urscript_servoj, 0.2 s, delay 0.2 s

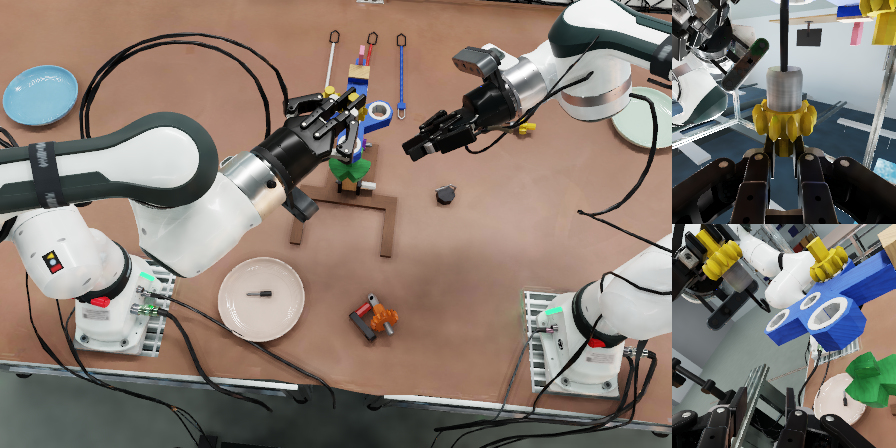R joints 39 -28 -1 -149 79 105 -74, 172 -84 427, -49 83 -28, 71 19 -68, 37. L joints -51 -43 -26 -147 98 149 57, 169 23 556, 78 -63 -2, 63 78 -2, 17. Camera -283 21 1153, 39 2 -92, 8 -100 1
servoj([0.6893, -0.4825, -0.0189, -2.5971, 1.3731, 1.8303, -1.2904]) # right
rq_move(149) # right
servoj([-0.8895, -0.7454, -0.4619, -2.5615, 1.7078, 2.5930, 0.9997]) # left
rq_move(206) # left

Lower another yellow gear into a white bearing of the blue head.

rq_move(151) # right
servoj([-0.8841, -0.7389, -0.5058, -2.5989, 1.7876, 2.5422, 0.8783]) # left
rq_move(255) # left
